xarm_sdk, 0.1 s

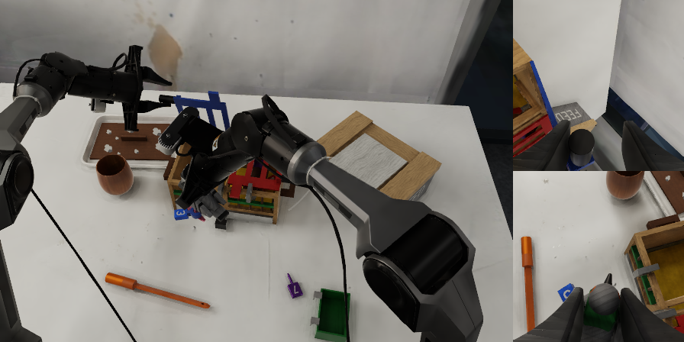R 310 82 226, 21 56 -80, 93 -36 0, 25. L 532 180 219, 51 -63 -58, 74 -1 67, 36. Camera -152 -69 821, 63 5 -77, 8 -100 0
right.set_servo_cartesian([310.3, 81.8, 226.0, -179.8, -36.6, 68.5])
right.set_gripper_position(215)
left.set_servo_cartesian([532.3, 179.7, 219.4, 130.9, 27.9, 61.1])
left.set_gripper_position(309)

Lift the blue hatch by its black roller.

right.set_servo_cartesian([329.3, 69.8, 263.3, -180.2, -37.2, 59.3])
right.set_gripper_position(0)
left.set_servo_cartesian([534.7, 176.7, 222.3, 130.1, 27.1, 61.1])
left.set_gripper_position(302)
